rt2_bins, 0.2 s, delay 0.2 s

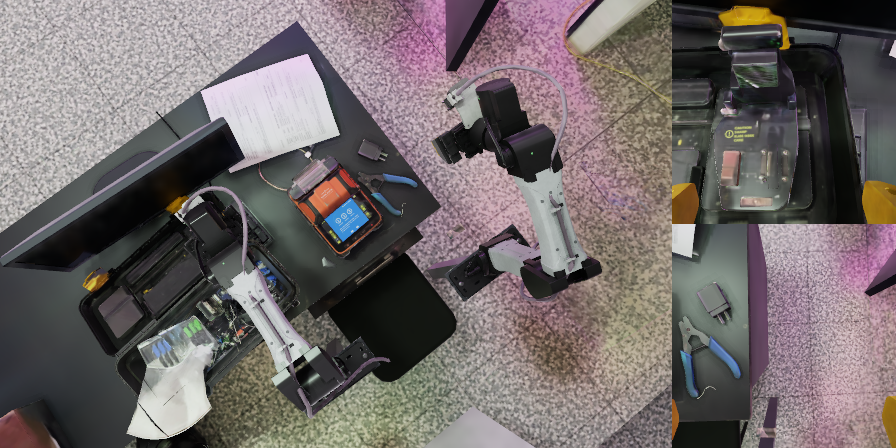R 278 -279 306, 47 -1 -88, 0 -100 1, 90. L 427 247 167, 47 10 -88, 12 -99 -5, 74. Camera 168 108 1429, 9 -7 -99, -59 -81 0

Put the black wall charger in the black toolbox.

0 122 117 124 128 128 124 35 125 106 125 127 127 128 53
